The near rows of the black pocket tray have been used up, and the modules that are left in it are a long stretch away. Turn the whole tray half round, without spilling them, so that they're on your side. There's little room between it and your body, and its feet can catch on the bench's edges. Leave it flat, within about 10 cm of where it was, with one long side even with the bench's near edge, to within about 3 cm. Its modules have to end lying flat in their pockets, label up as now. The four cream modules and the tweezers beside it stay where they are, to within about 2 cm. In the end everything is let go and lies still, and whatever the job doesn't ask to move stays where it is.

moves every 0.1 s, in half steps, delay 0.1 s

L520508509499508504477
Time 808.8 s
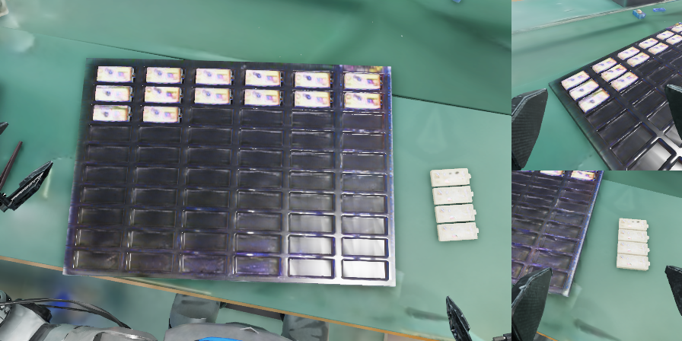C580 R567652236486560579599501516083e561647172 L416654287561527574577499436082e411664222

L542514517495518507477
L585530534493542516488
L619540542492562522500e499462551
L626550537491576520500e503454564
L618554526489578516500
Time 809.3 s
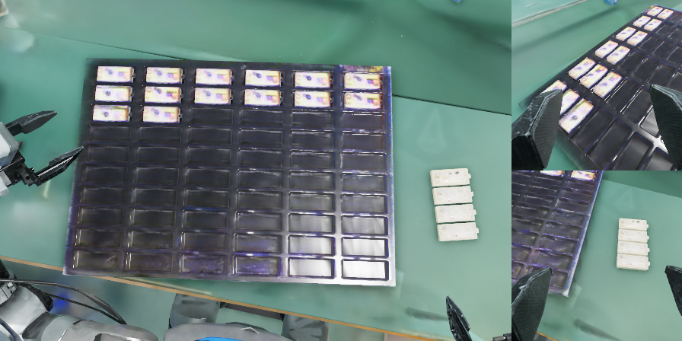C580 R567652236486560579599501516083e561647172 L434660294578538550553504415060e412661230

L594552516490568510500
L578554507490560510500
L565558501490552514500
L562552497490548510500
L570552496492546510500
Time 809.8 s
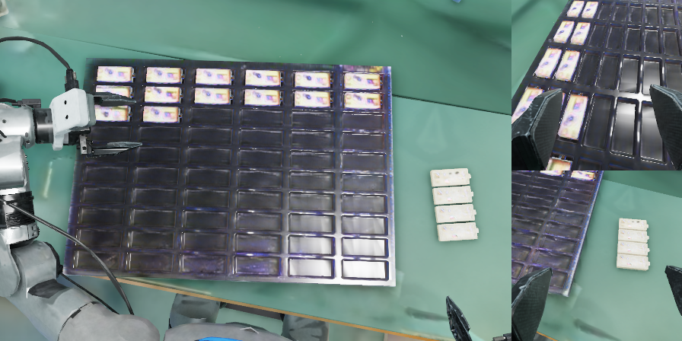C580 R567652236486560579599501516083e561647172 L454668297588546508508503400060e418654246

L574558495490542510500
L587568497492528514500
L595570499495516517500
L594558506499500516500
L591546510503490518500
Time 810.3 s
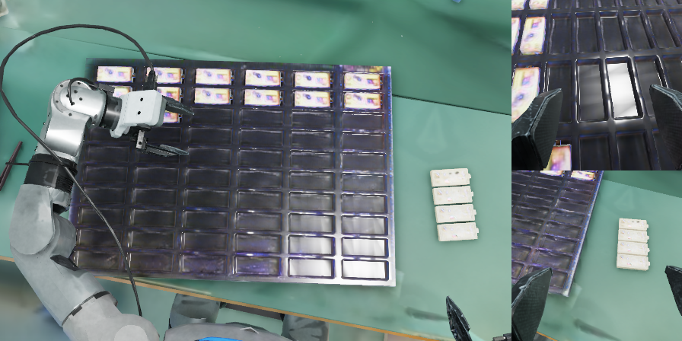C580 R567652236486560579599501516083e561647172 L471681296583554488487497401060e425650255

L565526513506484513500
L551514511506486509500
L528498511505492503500
L516490509504496499500
L510486508506498497500
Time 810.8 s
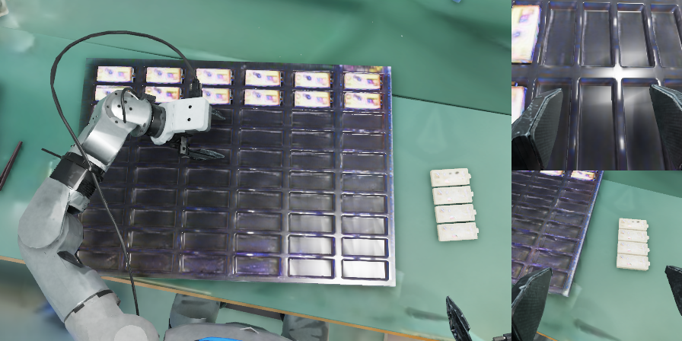C580 R567652236486560579599501516083e561647172 L482688297579561495496496400060e427651256

L510484508506500497500
L506484509
L504486510
L505488507
L505488505
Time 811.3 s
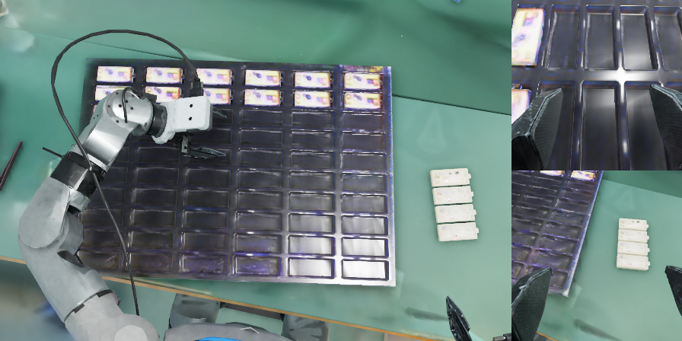C580 R567652236486560579599501516083e561647172 L482687297579561496497498400060e427651256

L505492503
L502496502
hold
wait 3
L502510502
L503522504500502500500
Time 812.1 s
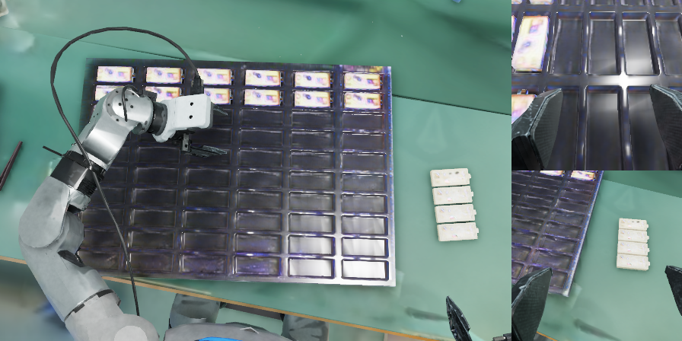C580 R567652236486560579599501516083e561647172 L483687298579561497496499400060e428652257

L502532502
L498538500
L496532499
L498524498
L497516496500500500465
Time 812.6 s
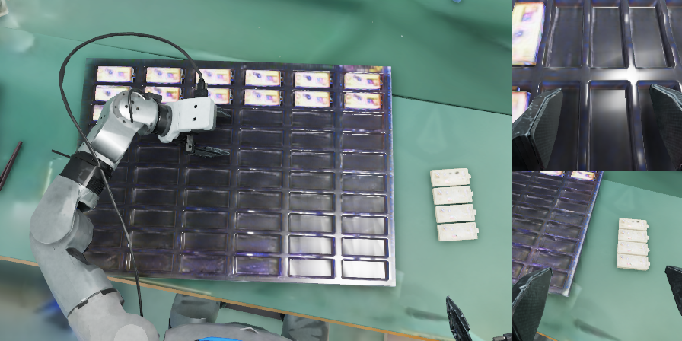C580 R567652236486560579599501516083e561647172 L484692299580560496496499400060e429654257

L497512496498500500465
L497508496498500500479
L496508499498500502483
L498498498498500502483
L498490498498500502483
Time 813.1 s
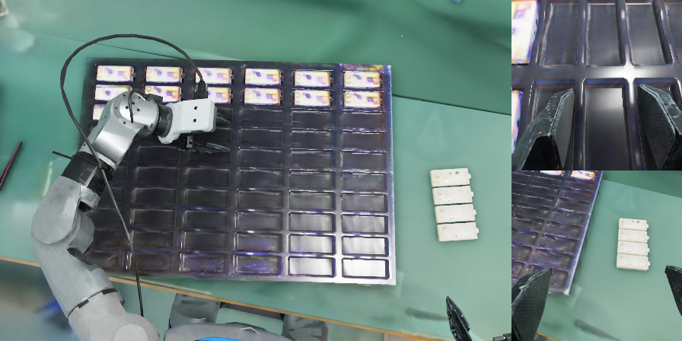C580 R567652236486560579599501516083e561647172 L484692298580560495495499400043e429654257

L498476498
L498462498
L498456500
L502454502
L507464503503500493490
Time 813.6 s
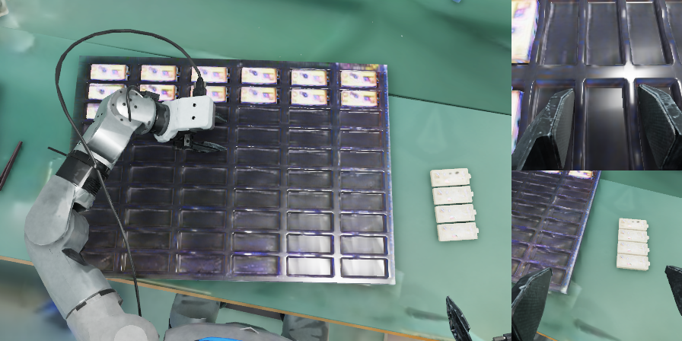C580 R567652236486560579599501516083e561647172 L482689298577563495496498400043e428652257

L507474503503500493490
L505480503503500493490
L502482502503500495490
L503482504503500495490
L505482503503500495490
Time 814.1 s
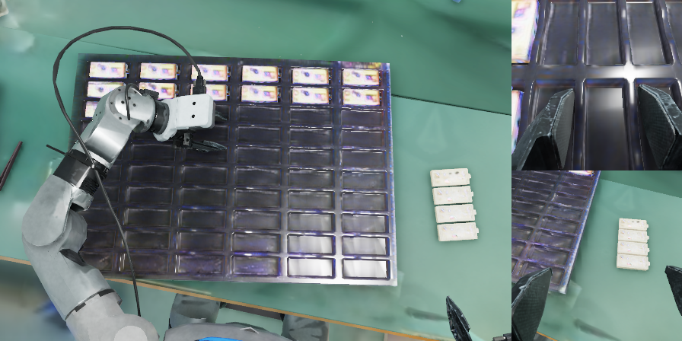C580 R567652236486560579599501516083e561647172 L482687298578563495496498400043e428651257

L505486503
L502490502
L502494500
L502496500
hold
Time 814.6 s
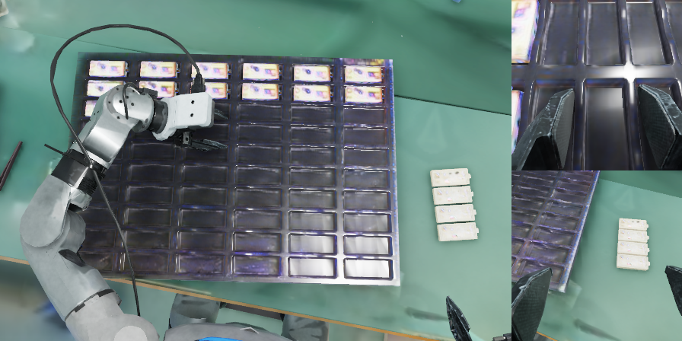C580 R567652236486560579599501516083e561647172 L483686298579561495495499400043e428651257

hold
hold
R497502507500498500478 L497500509500496500490
R492506512502496498478 L497500515500492500490
R481512528502492498487 L492500524500478500490
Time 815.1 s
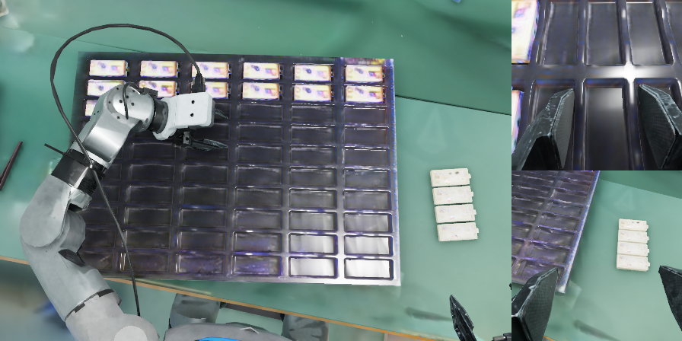C580 R567652237487560579599500517068e561647172 L483685299579561497496499400043e428651257

R470520538504488497500e506502511 L492502526498468500490
R463524545502488498500e508498511 L488502524498458498490
R460526550504488497500 L484506523496452499490
R457522554506488497500 L481506522498450500490
R456526552504490497500 L485504521498450500490
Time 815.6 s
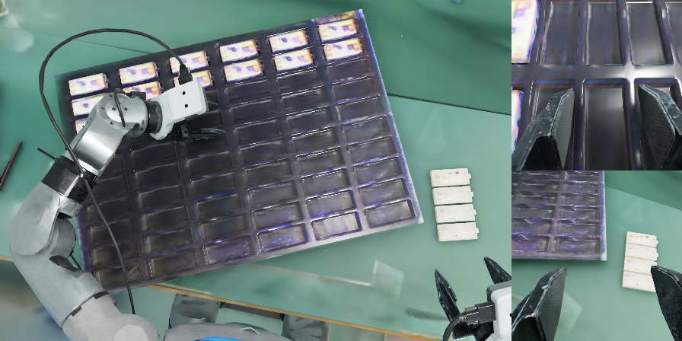C580 R562656246484558580597496522061e563648176 L480685305577561519524500403043e424650254

R454530553502492500500e512492522 L487502519498450500490
R454530553502492500500e512486522 L487504519498448500490
R450528553502494502500 L487504517498448500490
R450524553 L486502515498448500490
R449526554 L488500510500450500490
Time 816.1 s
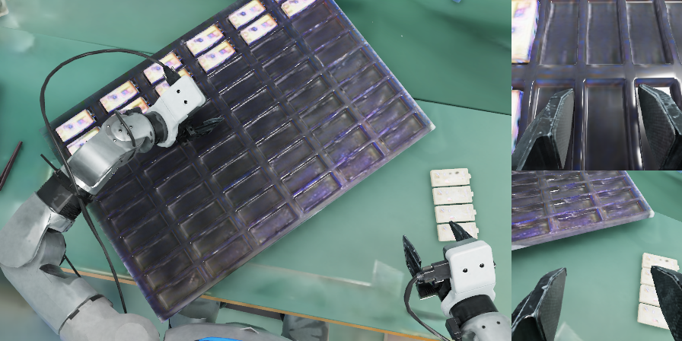C580 R553662258482557580596493527061e567647182 L477685309564561547559499420043e421650251

R449528554503500504500 L487500506500450502490
R448530552503502504500 L489502496500450502490
R446530550501504504500 L490502488500448500490
R444530550499506504500 L494502477500450500490
R444534550499510506500 L496498476500450500490
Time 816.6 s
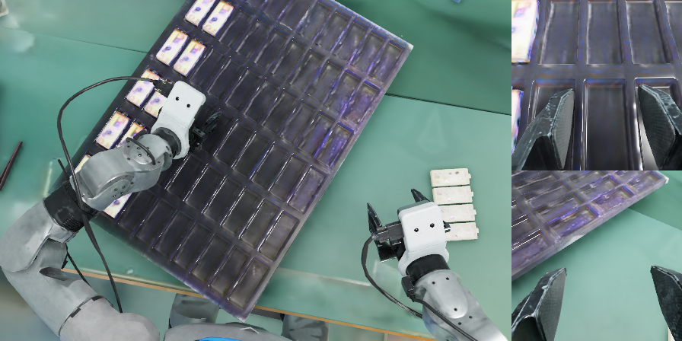C580 R542667270482555581596490527061e570641193 L474686309540562567586500448043e421653250

R447542546495514509500 L495496474502450500490e519548503
R447566536486516511500 L495500472500450500490e525556504
R448588527474516505500 L493504473502458500490
R449562535483516497500 L492502479502464502490
R443546543489516496500 L491516483503474504490
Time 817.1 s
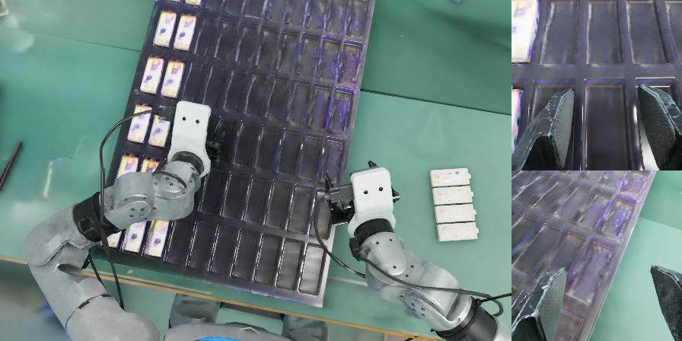C580 R529674282486555583598497519061e569648214 L474685304515562577598499481043e425662250

R441538543491516497500 L497528484501484504490
R437534544491516497500 L496536489501492506490
R435530548494518499500 L497532496503498506490
R431528549494520499500 L500528498505500505490
R429526549494522499500 L500528498503502506490
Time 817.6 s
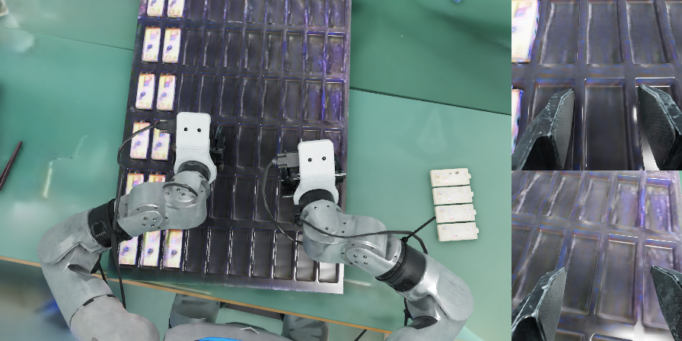C580 R512685292496563578600499506061e553661234 L473690302506562578600499493043e427667250

R439518543496520499500e413526546 L502524498
R448512538498518500500e422518532 L500520498e504520489
R464502529502512500500 L500514498503502504517e505518491
R476492523504508499500 L500508498503502504517
R486484515 L500506498503502504513
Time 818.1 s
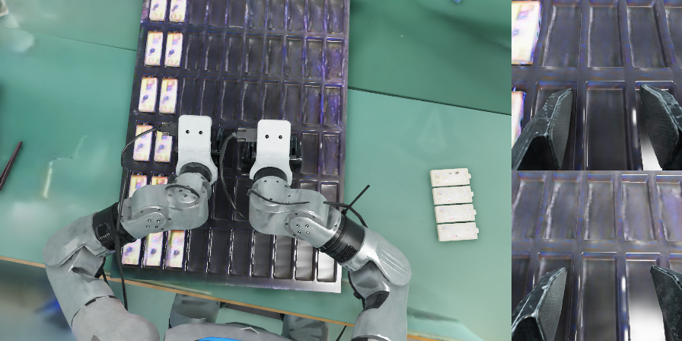C580 R502691298506567574600499494061e539666242 L473692302506562578600498493052e428669248

R485482509 L501512494501504506500
R489480506506496501500 L501512494501504506500
R487478504507496503500 L501512492
R487478504507496503500 L503510493
R487478504507496503500 L501506496
